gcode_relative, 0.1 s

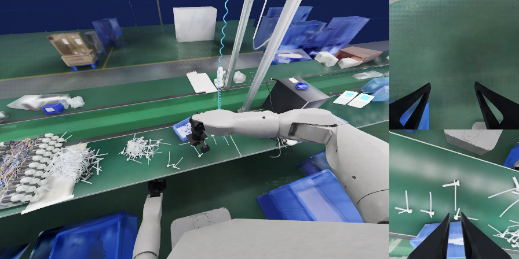R 519 -38 79, 0 0 -100, -29 96 0, 22. L 461 294 -320, 64 8 -76, -7 -98 -17, 89. Base. Head -12 53. Camera 169 47 710, 59 -12 -80, -20 -98 0

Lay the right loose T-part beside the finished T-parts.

T1 G91 G1 X-1.3 Y0.5 Z-2.1 A0.1 B0.0 C0.4 S23.6
T2 G91 G1 X0.0 Y0.0 Z0.0 A0.0 B0.0 C0.0 S88.9
